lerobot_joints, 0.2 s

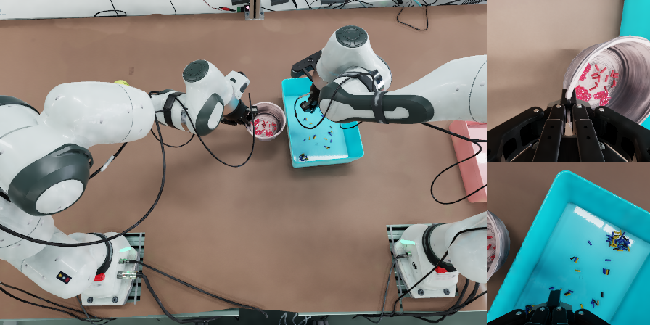R joints 28 11 10 -125 0 138 7, 442 -171 153, 2 6 -100, 51 -86 -4, 2. L joints -33 21 -13 -124 -24 158 -28, 418 47 113, 2 -35 -94, 6 -93 35, 6. Camera -20 55 1069, 30 1 -96, -3 -100 -2
{"right_j1.pos": 27.9, "right_j2.pos": 10.9, "right_j3.pos": 10.2, "right_j4.pos": -124.7, "right_j5.pos": -0.2, "right_j6.pos": 138.2, "right_j7.pos": 7.3, "right_grip.pos": 3, "left_j1.pos": -32.9, "left_j2.pos": 20.8, "left_j3.pos": -13.5, "left_j4.pos": -123.7, "left_j5.pos": -23.7, "left_j6.pos": 157.8, "left_j7.pos": -28.4, "left_grip.pos": 7}

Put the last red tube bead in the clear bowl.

{"right_j1.pos": 27.4, "right_j2.pos": 12.7, "right_j3.pos": 15.0, "right_j4.pos": -121.2, "right_j5.pos": 13.0, "right_j6.pos": 141.4, "right_j7.pos": 0.0, "right_grip.pos": 0, "left_j1.pos": -32.9, "left_j2.pos": 20.8, "left_j3.pos": -13.5, "left_j4.pos": -123.7, "left_j5.pos": -23.7, "left_j6.pos": 157.8, "left_j7.pos": -28.4, "left_grip.pos": 0}
